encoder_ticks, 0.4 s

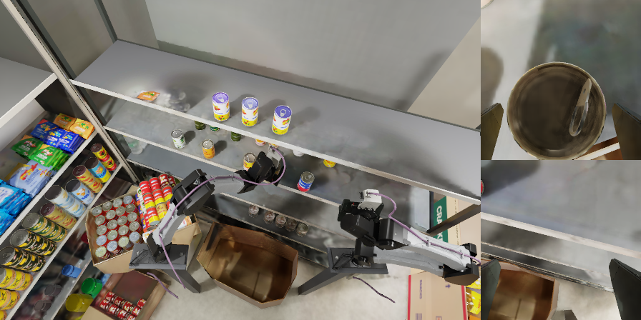R joints 71 28 33 -69 61 60, 156 -357 148, 90 -8 -43, -9 -100 0, 87. L joints -54 128 86 15 -13 -6, 378 -71 61, 69 -57 -44, -64 -77 -1, 87. Camera -242 69 1100, 54 1 -84, 2 -100 0
2856,2363,2428,1266,2741,2729,87,1429,3503,3024,2223,1897,1975,87

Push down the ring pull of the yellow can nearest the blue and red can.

2856,2363,2428,1266,2741,2729,87,1430,3506,3030,2217,1901,1976,46
